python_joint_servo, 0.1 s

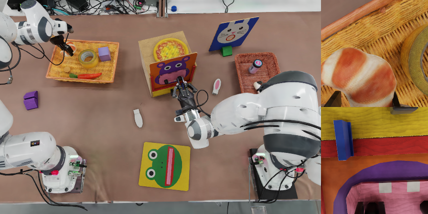R joints 81 32 -8 -138 -119 91 -6, 378 -76 165, 96 25 10, -25 97 0, 19. L joints 10 31 -5 -109 2 143 39, 632 588 72, 4 -3 -100, -57 -82 0, 60. Camera -98 23 1034, 35 0 -94, -1 -100 -1
right.servo_j([1.409, 0.551, -0.135, -2.403, -2.075, 1.596, -0.103])
right.gripper.move(0.019)
left.servo_j([0.172, 0.541, -0.095, -1.902, 0.034, 2.493, 0.683])
left.gripper.move(0.060)

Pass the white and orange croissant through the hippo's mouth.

right.servo_j([1.384, 0.406, -0.130, -2.473, -2.088, 1.765, -0.181])
right.gripper.move(0.000)
left.servo_j([0.168, 0.440, -0.107, -1.964, 0.016, 2.463, 0.654])
left.gripper.move(0.020)
